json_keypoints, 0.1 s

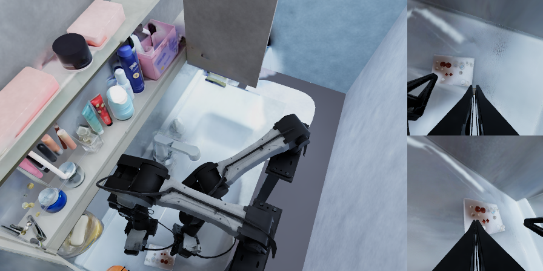R 233 232 19, 25 84 -48, 83 8 56, 2. L 337 250 65, -19 44 -88, 94 33 -4, 7. Camera 66 333 1133, 21 -46 -86, -91 -41 0
{"right": {"points": [203.3, 130.7, 76.6, 223.8, 230.8, 12.7, 242.0, 232.4, 25.0]}, "left": {"points": [359.7, 197.7, 170.5, 349.7, 254.8, 64.5, 324.3, 245.8, 65.5]}}

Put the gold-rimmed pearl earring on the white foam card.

{"right": {"points": [201.7, 129.1, 73.9, 221.9, 227.9, 7.8, 241.0, 229.7, 20.3]}, "left": {"points": [346.6, 194.7, 159.1, 319.5, 249.3, 55.0, 297.9, 240.4, 58.6]}}
